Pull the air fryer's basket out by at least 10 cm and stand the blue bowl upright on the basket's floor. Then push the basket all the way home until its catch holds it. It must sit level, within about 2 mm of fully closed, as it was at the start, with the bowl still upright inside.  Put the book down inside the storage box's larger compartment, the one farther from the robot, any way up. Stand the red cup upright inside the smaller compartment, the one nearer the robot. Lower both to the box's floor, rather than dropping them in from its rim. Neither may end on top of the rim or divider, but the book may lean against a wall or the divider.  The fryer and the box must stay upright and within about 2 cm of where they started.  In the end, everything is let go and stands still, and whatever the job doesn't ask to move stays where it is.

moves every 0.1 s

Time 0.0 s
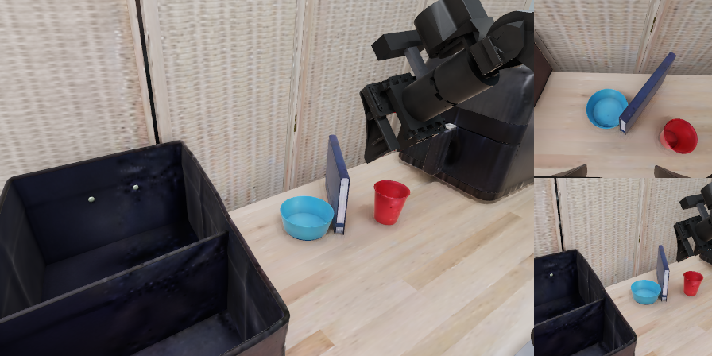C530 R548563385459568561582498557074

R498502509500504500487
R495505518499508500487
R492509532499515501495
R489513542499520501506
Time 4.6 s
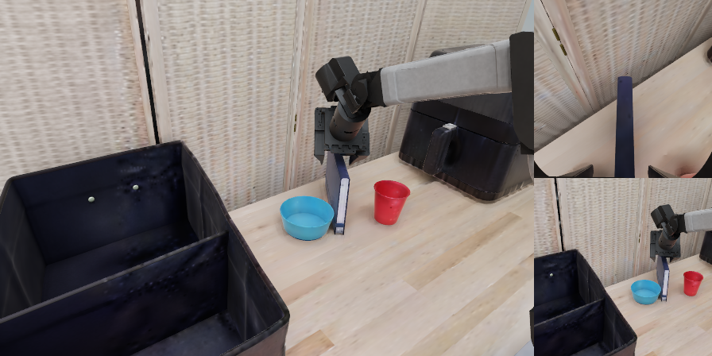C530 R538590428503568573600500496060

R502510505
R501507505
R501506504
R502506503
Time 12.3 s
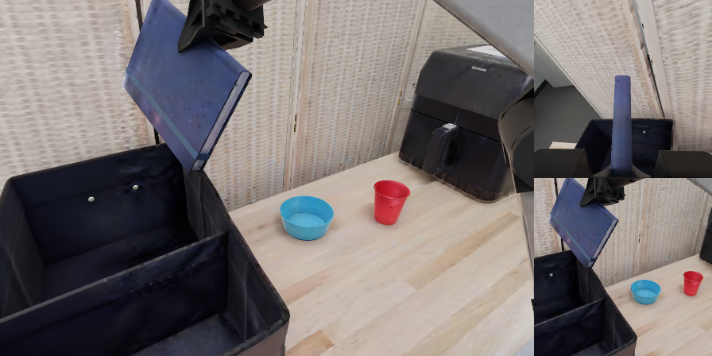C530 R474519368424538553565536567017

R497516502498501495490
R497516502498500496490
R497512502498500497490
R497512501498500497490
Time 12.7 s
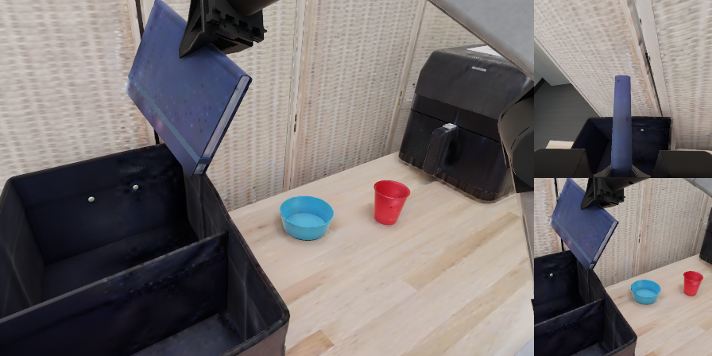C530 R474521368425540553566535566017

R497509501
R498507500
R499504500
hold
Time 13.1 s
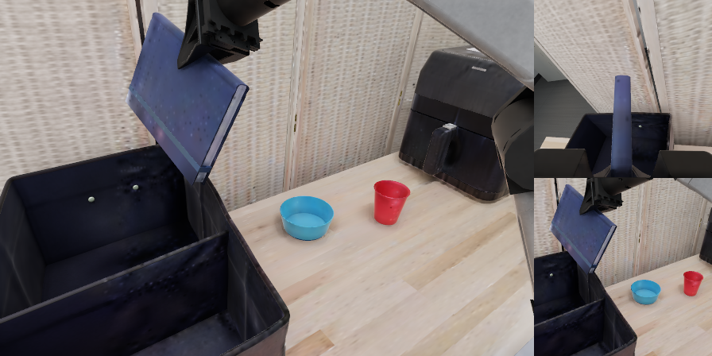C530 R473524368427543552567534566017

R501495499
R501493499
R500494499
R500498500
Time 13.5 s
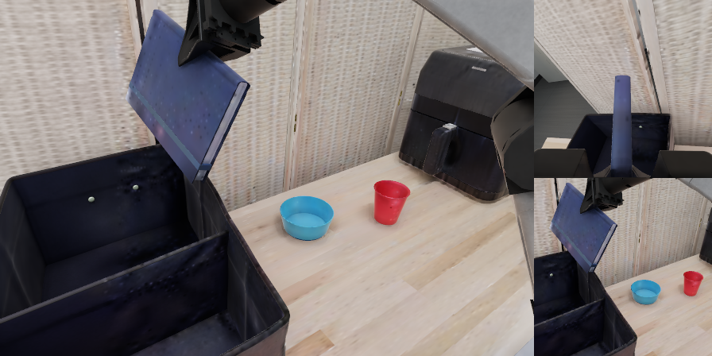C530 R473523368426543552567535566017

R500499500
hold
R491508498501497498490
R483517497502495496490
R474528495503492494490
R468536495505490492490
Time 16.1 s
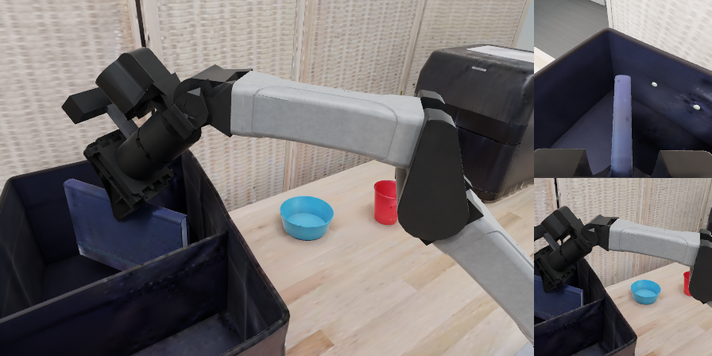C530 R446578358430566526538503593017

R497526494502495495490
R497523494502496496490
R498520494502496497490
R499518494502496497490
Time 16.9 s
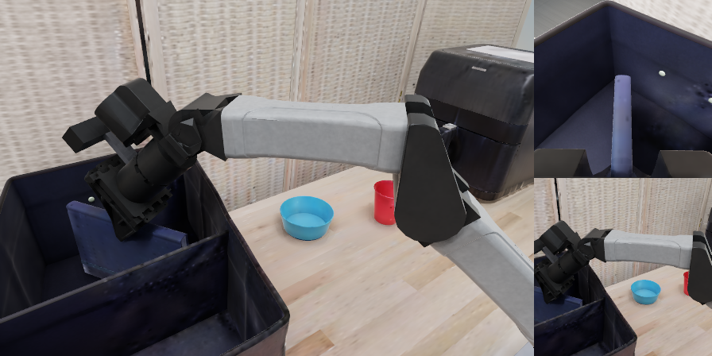C530 R445587358431568526536502593017

R501505494502497499490
R501501494502497499490
R502501494502497498490
R502501494502497498490
R502501494502497498490
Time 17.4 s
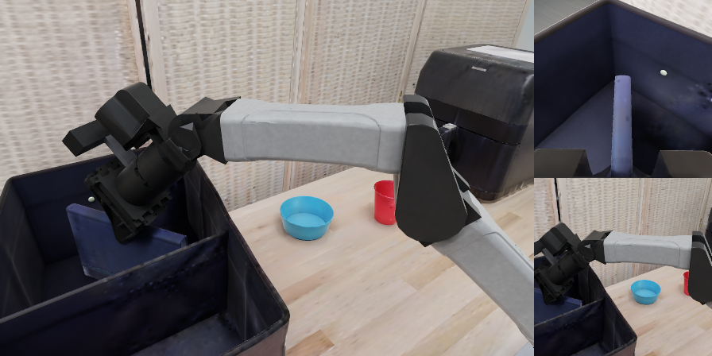C530 R444587358431568525536501593017

R503501494502497498490
R503501496
R504501498
R504501499
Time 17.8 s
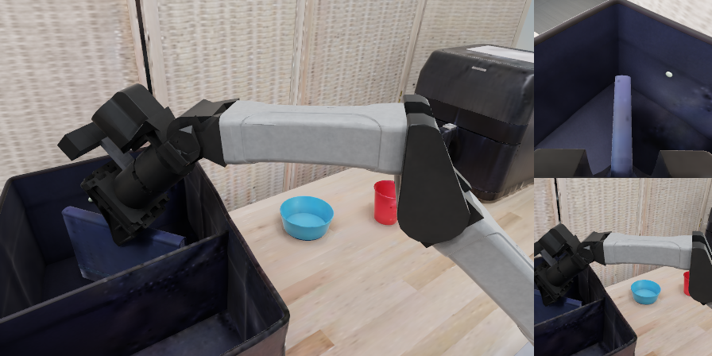C530 R444588357430567525534500594017

R504501499
R504501500
R504501500
R504501499
R504501500
R504501500
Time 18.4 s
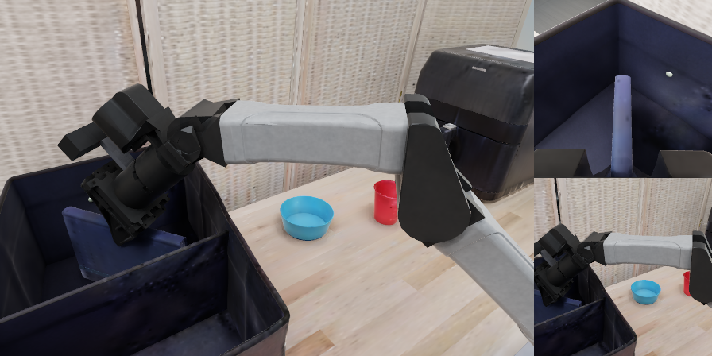C530 R444588357430567525533500594017

R503501500
R503501500
R503501500
R503501500
R503501500
R503501500
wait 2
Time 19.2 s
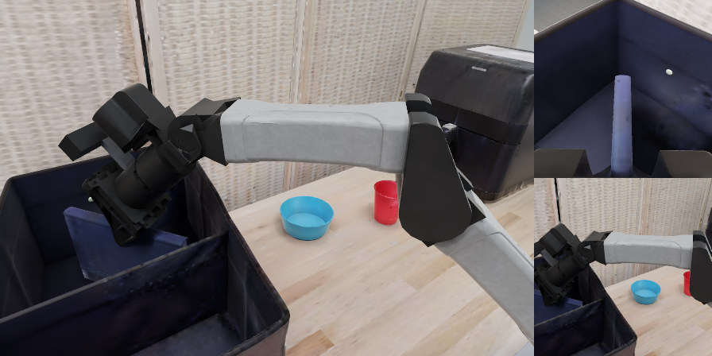C530 R445588356431568525533499594017

hold
hold
R500500500499500500526
R500499500499500500526
R500499500500500500525
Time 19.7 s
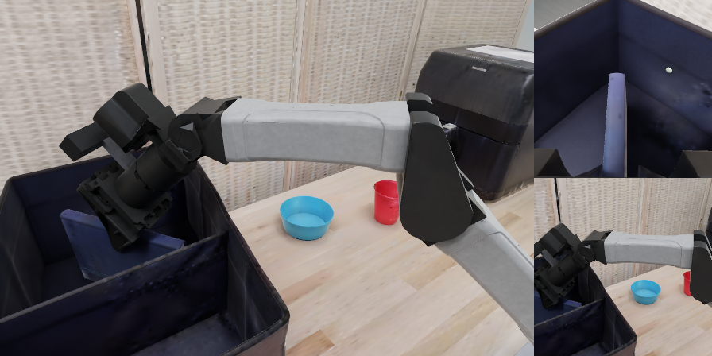C530 R446588356432569525533499594041

R497498500
R498492500
R501487499
R504476498
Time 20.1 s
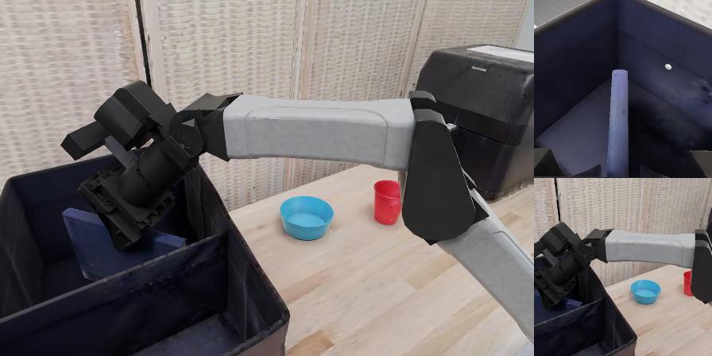C530 R447586356433570524533499594042

R506466498500501503500
R513454499501500503500
R521449501501499503500
R534449508501497501500
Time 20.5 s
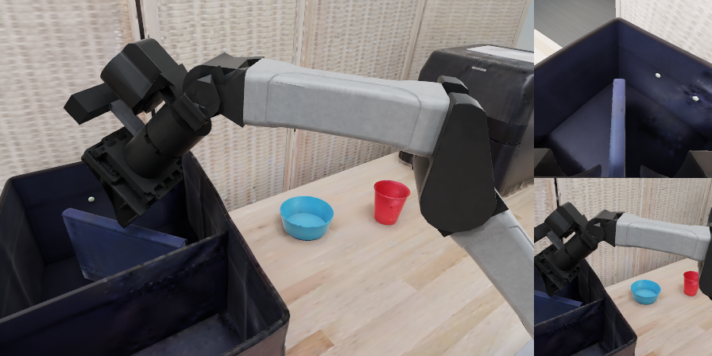C530 R452572355431568524533499595042

R543452514501495500500
R545467522501495498500
R544484525501495495500
R538500522501495493500
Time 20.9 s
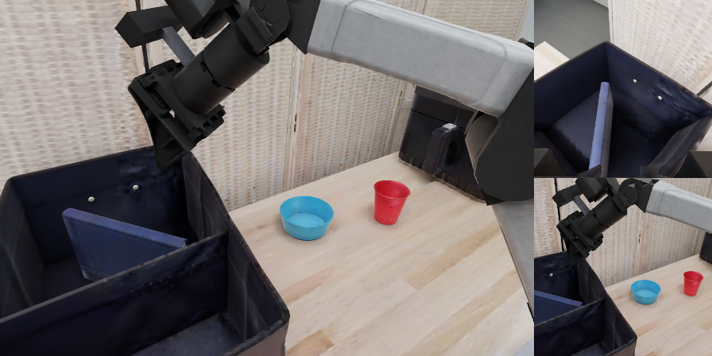C530 R467554361428565524530498595042

R523513512500495492500
R522519511499494491500
R525517515499494492500
R533515520499494493500
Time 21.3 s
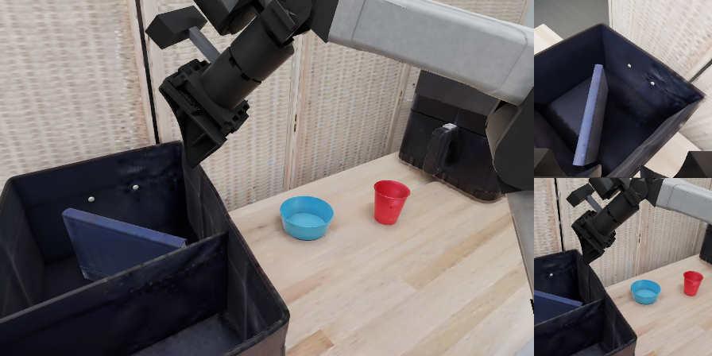C530 R476556365432570520525497597042

R527509520499496495500
R526508521500496496500
R525511519500495496500
R530516519500494494500
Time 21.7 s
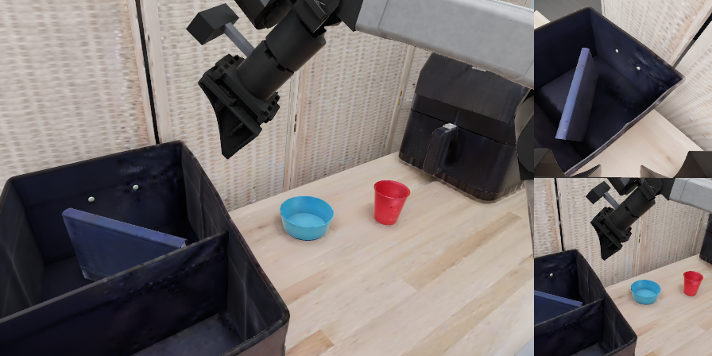C530 R488555371434573519523496597042

R523516516499495495500
R524517519500496495500
R525518519500495495500
R530521520499494495500
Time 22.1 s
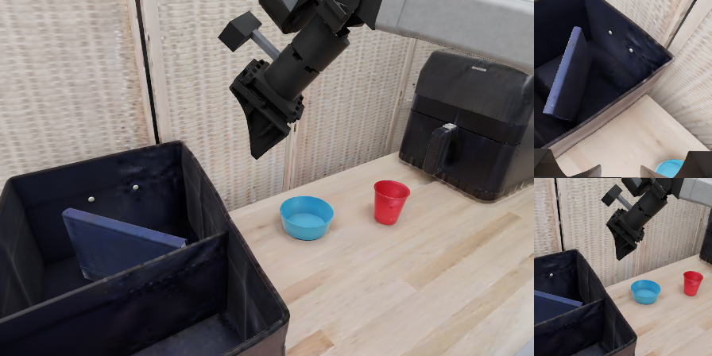C530 R498558377437576517520495598042

R523517518499495496500
R524518519500496496500
R525519518500495496500
R530522519499495495500
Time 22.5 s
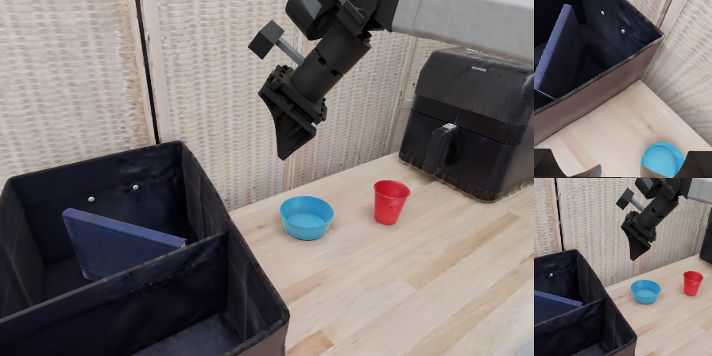C530 R508561382440579515517495598042

R523519517499496496500
R525519519500496496500
R526521518500495496500
R531523518500494496500
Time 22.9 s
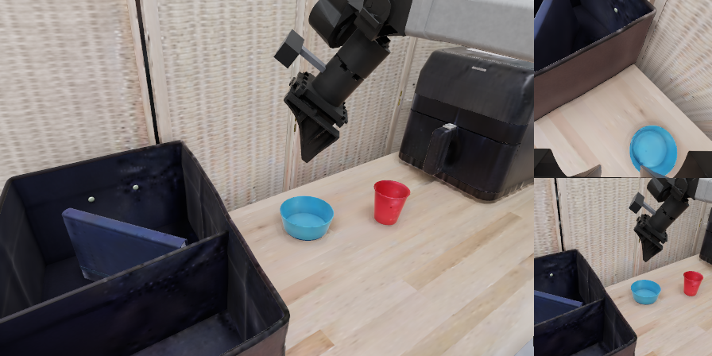C530 R518565387443581513515495599042

R524519517500496497500
R526520517500496497500
R526521517500495497500
R531523518500495497500
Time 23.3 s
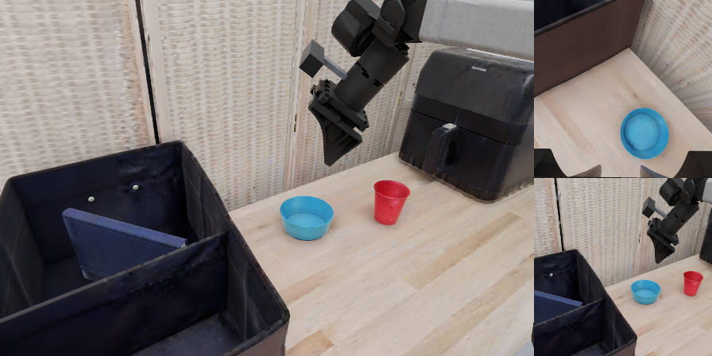C530 R528569391445583512513494599042

R525520516500496497500
R526521517500496497500
R527521516500495497500
R532524517500495497500
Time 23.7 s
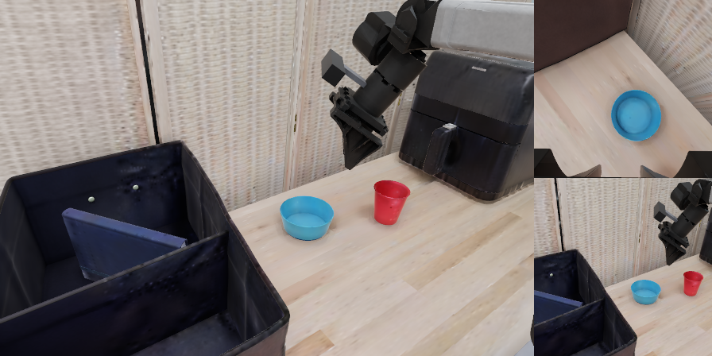C530 R538573396447584511511494599042

R527521515500496497500
R528522515500496497500
R528522514500495498500
R533525515500495497500
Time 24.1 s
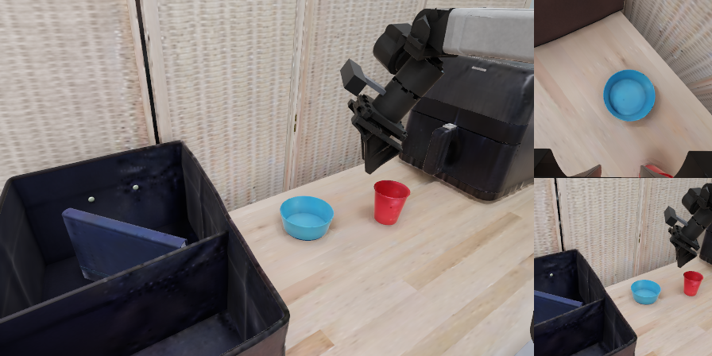C530 R548577399449586510509493599042

R527522514500497498500
R528523515500497498500
R529525515500496498500
R532527515500495497500
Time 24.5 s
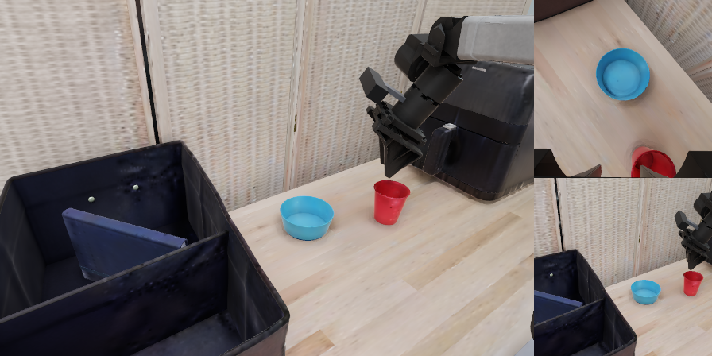C530 R559580402451586511507492599042

R527526513499496497500
R524526513499496498500
R519527511498496498500
R518529511497497498500
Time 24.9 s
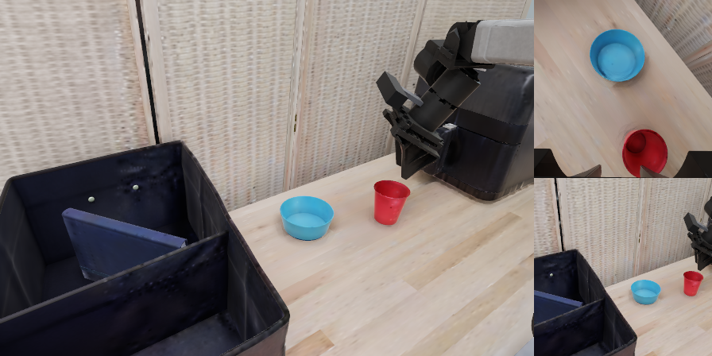C530 R567582405452587512505489599042

R517529511497498498500
R514529510496498498500
R512528509496498499500
R510527509496498499500
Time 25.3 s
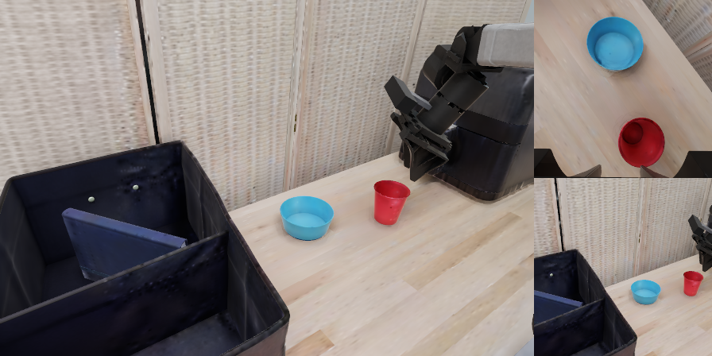C530 R571584406453587512504488599042

R509526508496499499500
R509526507495499499500
R508527507495499499500
R508526507495499499500
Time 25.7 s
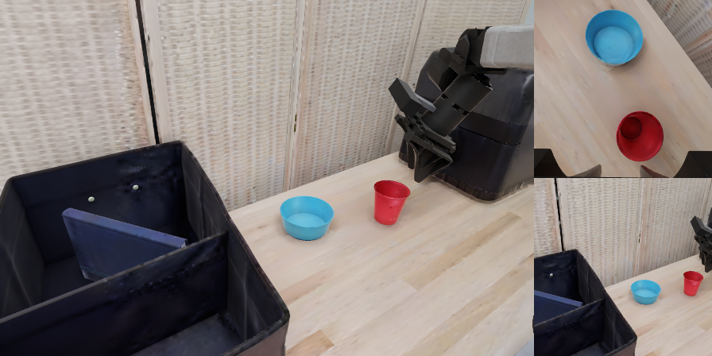C530 R574585407453588512503488599042

R505525506495499499500
R503523506496500500500
R501522505496500500500
R501522505495500500500
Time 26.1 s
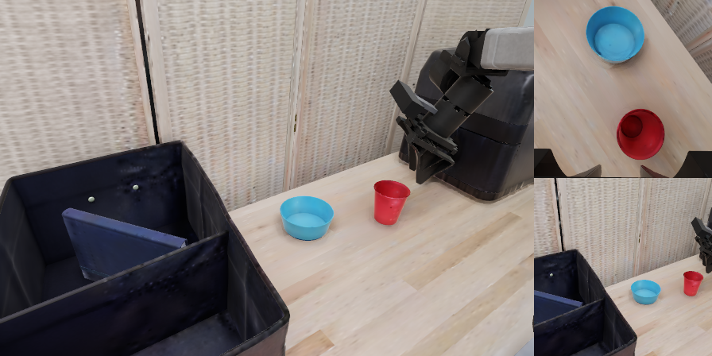C530 R575586407454588511502488599042

R501521506496500500500
R501521507496500500500
R501518506497500500500
R501512506
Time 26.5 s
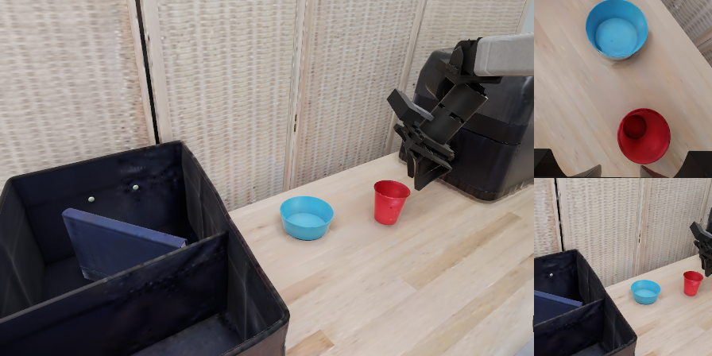C530 R575590407454588508502493600042

R500504504
R500500503
hold
hold
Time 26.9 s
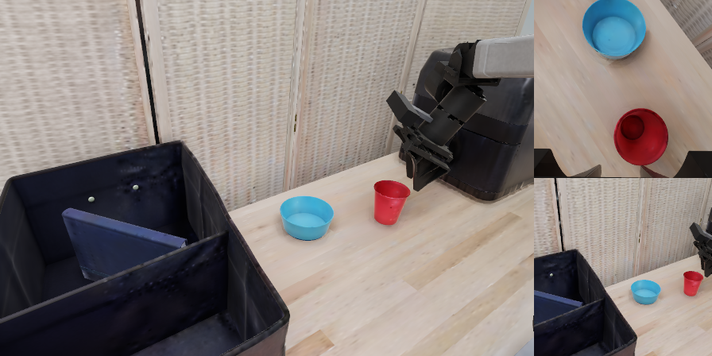C530 R575591408454588508502491600042

hold
hold
R492510500
R484519500
R485517500
